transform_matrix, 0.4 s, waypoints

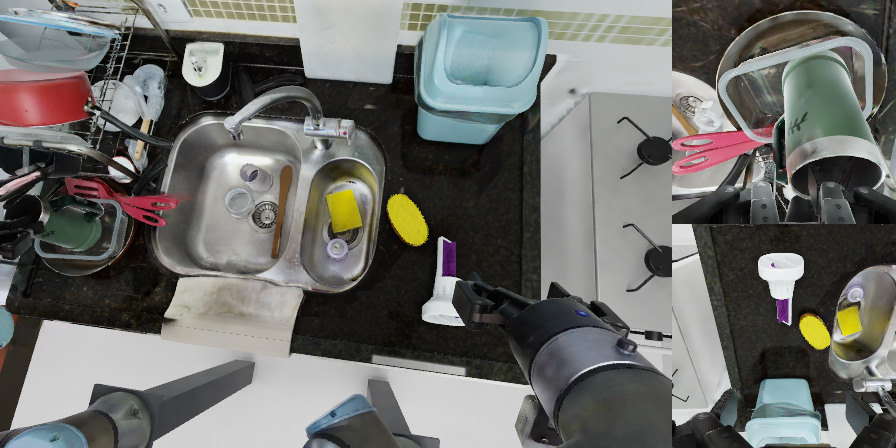R 364 -368 427, 46 -1 -89, 3 100 0, 87. L 397 490 193, 59 -15 -80, 24 97 -1, 30. Camera 303 -196 887, 23 9 -97, 13 -99 -6
right matrix: -0.885 0.029 0.464 0.364 0.025 1.000 -0.014 -0.368 -0.464 -0.001 -0.886 0.427; gripper: 0.087
left matrix: -0.773 0.242 0.587 0.397 0.188 0.970 -0.152 0.490 -0.606 -0.008 -0.795 0.193; gripper: 0.030

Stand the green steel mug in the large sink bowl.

right matrix: -0.885 0.028 0.465 0.364 0.023 1.000 -0.015 -0.368 -0.465 -0.003 -0.885 0.427; gripper: 0.088
left matrix: -0.773 0.241 0.587 0.414 0.188 0.971 -0.150 0.486 -0.606 -0.006 -0.795 0.176
